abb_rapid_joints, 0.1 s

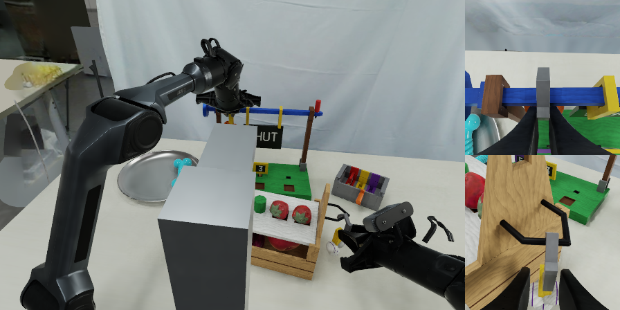R joints -35 81 -5 -56 -53 18, 250 -169 121, 71 56 -43, 62 -78 1, 21. L joints -27 122 -116 22 56 -35, 540 132 219, 64 8 -77, 11 -99 -1, 7. Camera -176 -22 566, 81 17 -56, 20 -98 0
T_ROB_R: MoveAbsJ [-35.1,80.7,-4.6,-56.0,-52.6,17.8], vmax, fine, tool0;
T_ROB_R: g_MoveTo 21.1;
T_ROB_L: MoveAbsJ [-26.9,122.1,-116.3,21.6,55.7,-35.0], vmax, fine, tool0;
T_ROB_L: g_MoveTo 7.5;

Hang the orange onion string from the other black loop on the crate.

T_ROB_R: g_MoveTo 22.0;
T_ROB_L: MoveAbsJ [-27.1,121.8,-116.4,21.0,56.1,-34.5], vmax, fine, tool0;
T_ROB_L: g_MoveTo 0.0;
